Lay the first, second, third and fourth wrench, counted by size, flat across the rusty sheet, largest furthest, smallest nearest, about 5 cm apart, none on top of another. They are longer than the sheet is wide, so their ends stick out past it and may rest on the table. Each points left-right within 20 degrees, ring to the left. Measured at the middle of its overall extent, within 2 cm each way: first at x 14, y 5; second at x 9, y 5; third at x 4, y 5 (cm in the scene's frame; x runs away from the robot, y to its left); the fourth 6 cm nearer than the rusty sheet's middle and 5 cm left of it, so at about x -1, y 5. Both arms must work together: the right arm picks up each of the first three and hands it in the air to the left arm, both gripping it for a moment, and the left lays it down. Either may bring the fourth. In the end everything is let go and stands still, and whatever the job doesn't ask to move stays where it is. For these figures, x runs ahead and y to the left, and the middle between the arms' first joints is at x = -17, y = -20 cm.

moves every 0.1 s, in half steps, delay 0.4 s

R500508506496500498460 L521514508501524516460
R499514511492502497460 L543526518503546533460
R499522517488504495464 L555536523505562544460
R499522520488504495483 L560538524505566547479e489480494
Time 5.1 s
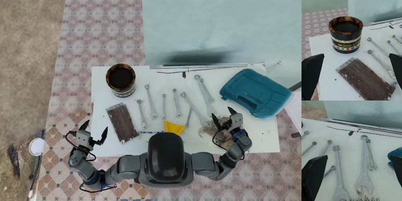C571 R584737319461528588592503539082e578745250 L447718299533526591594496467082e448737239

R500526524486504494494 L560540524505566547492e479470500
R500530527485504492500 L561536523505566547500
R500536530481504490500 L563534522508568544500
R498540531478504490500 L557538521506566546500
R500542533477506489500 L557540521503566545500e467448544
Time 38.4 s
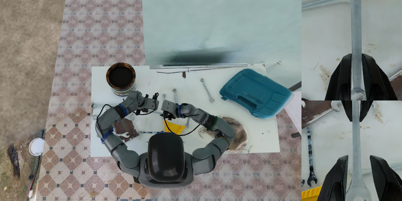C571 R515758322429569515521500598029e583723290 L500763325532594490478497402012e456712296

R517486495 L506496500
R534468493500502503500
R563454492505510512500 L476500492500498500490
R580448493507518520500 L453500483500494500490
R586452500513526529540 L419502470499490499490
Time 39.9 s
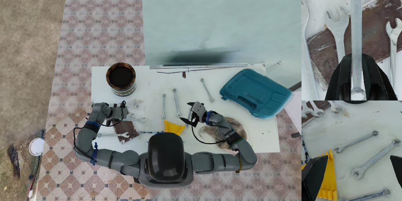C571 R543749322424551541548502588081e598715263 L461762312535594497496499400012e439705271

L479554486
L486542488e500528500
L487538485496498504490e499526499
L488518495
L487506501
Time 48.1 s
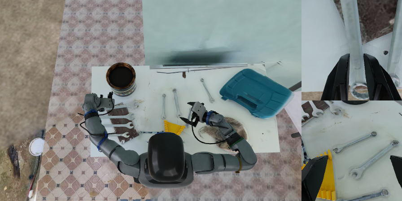C571 R543749322424550541548501588081e598715263 L439775331512599504502503400017e449718288

L501498504
hold
hold
hold
hold
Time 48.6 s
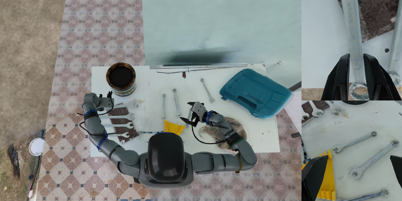C571 R543749322424550541548501588081e598715263 L439774332512599505502505400017e448717288

L500500500500506500490
L500500500500512500490
L497502497499516501490
L495506494497516503490
L492512491497512503490
L491516490496506504490
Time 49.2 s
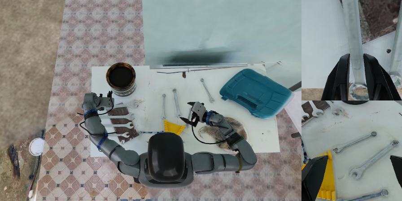C571 R543749322424550541548501588081e598715263 L439773332513599506501506400017e449718289

L489518488494502503490
L489518488493502504490
L491514490493502504490
L492514488493502504490
L492512488491502502519
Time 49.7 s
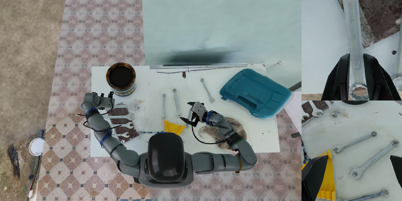C571 R543749322424550541548501588081e598715263 L440774334515599508493509401016e453719292

L491512487491502502519
L492512488491500502514
L492510488493500501500
L493508490493502501500
L495504494
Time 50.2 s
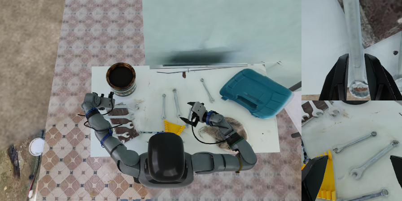C571 R543749322424550541548501588081e598715263 L440775334514599508493509401026e454719293

L496502498
L499472496
L500444494497500497500
L520412471499496484500
L542398451500492473500e409442390
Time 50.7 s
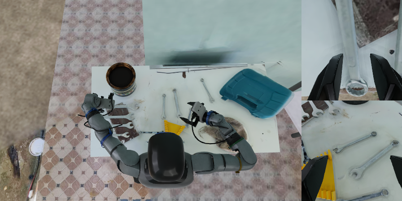C571 R543749322424550541548501588081e598715263 L439776332513599505492506400034e453719291

L581404432495494461540
L603418435496496450540
L578438438494494457533
L566444451498496462515
L544464477501498477505
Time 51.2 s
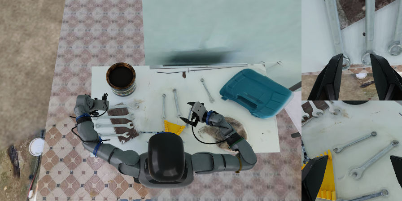C571 R543749322424550541548501588081e598715263 L438762324518598502498502400041e442711280

L523480496502500487500
L512488508505500493500
L505490509506500497500
L504490507506500497500
L501490507
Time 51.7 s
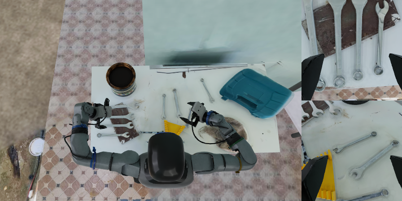C571 R543749322424550541548501588081e598715263 L450751311541591497503496400081e438703267

L501492504
L500496503
hold
hold
hold
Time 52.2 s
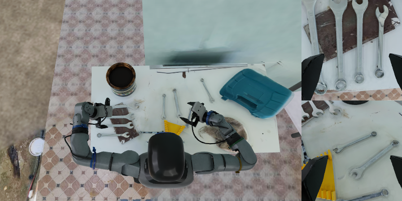C571 R543749322424550541548501588081e598715263 L451751312543590499502497400081e438703267

hold
hold
hold
hold
hold
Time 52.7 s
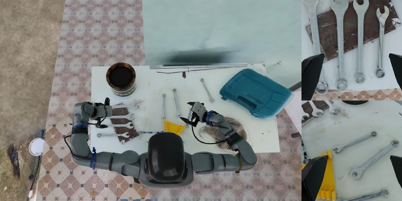C571 R543749322424550541548501588081e598715263 L451750312543590499502498400081e438703267

hold
hold
hold
hold
hold
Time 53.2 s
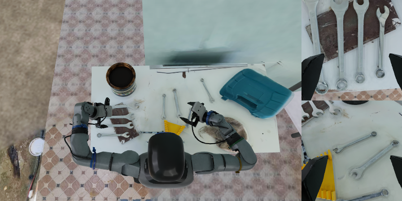C571 R543749322424550541548501588081e598715263 L451750312543590499502498400081e438703267

done
